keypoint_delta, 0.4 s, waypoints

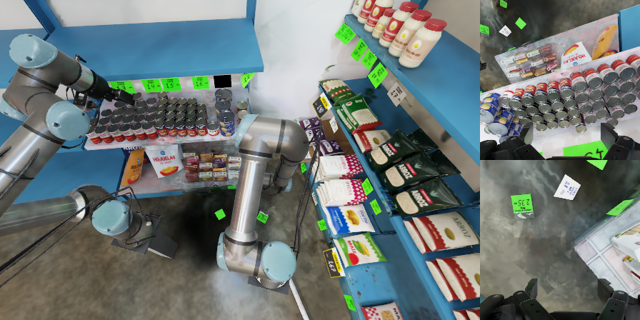R 121 1144 624, 10 98 19, -83 -3 56, 81. L -442 515 599, 10 87 48, -98 -1 22, 88. Camera 1453, 0 84 55, 100 0 0

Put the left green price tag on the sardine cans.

R400624421490506481481503484
